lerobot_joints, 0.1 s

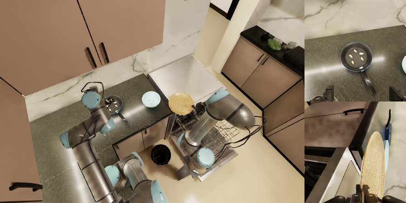R joints 20 -71 126 -100 -38 -55, 454 -407 772, 46 77 -43, 17 40 90, 5. L joints -77 -55 -111 -77 82 -167, 388 287 1133, 47 5 -88, 14 -99 2, 88. Camera -149 75 1960, 52 -10 -85, -18 -98 0
{"right_j1.pos": 20.0, "right_j2.pos": -70.8, "right_j3.pos": 126.1, "right_j4.pos": -100.1, "right_j5.pos": -38.4, "right_j6.pos": -55.4, "right_grip.pos": 6, "left_j1.pos": -77.0, "left_j2.pos": -55.2, "left_j3.pos": -110.9, "left_j4.pos": -76.6, "left_j5.pos": 82.4, "left_j6.pos": -167.0, "left_grip.pos": 100}

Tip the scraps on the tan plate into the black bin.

{"right_j1.pos": 25.1, "right_j2.pos": -65.7, "right_j3.pos": 126.2, "right_j4.pos": -131.6, "right_j5.pos": -26.0, "right_j6.pos": -22.1, "right_grip.pos": 0, "left_j1.pos": -77.0, "left_j2.pos": -55.2, "left_j3.pos": -110.9, "left_j4.pos": -76.6, "left_j5.pos": 82.4, "left_j6.pos": -167.0, "left_grip.pos": 100}
